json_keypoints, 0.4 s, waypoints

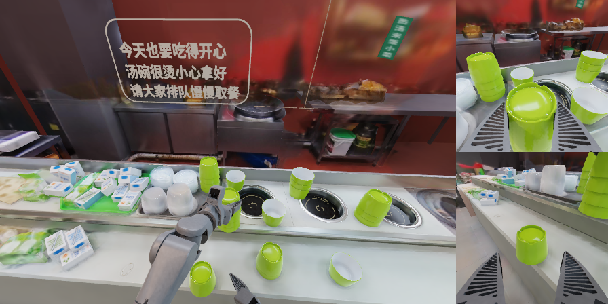R 335 49 -15, 61 61 -50, 70 -71 0, 119. L 597 16 152, 82 -29 -49, -34 -94 0, 90. Base. Camera 59 23 734, 84 -1 -54, -1 -100 0
{"right": {"points": [260.9, -24.2, 44.7, 285.7, 98.2, -15.3, 383.3, -0.1, -15.5]}, "left": {"points": [498.8, 50.9, 211.7, 578.1, -36.4, 152.2, 615.7, 67.4, 152.5]}, "base": [0.0, 0.0, 0.000]}

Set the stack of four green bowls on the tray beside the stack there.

{"right": {"points": [260.9, -24.1, 44.7, 285.5, 98.5, -15.3, 383.6, -0.3, -15.6]}, "left": {"points": [498.1, 51.8, 216.9, 580.0, -27.8, 157.0, 612.1, 60.8, 157.2]}}
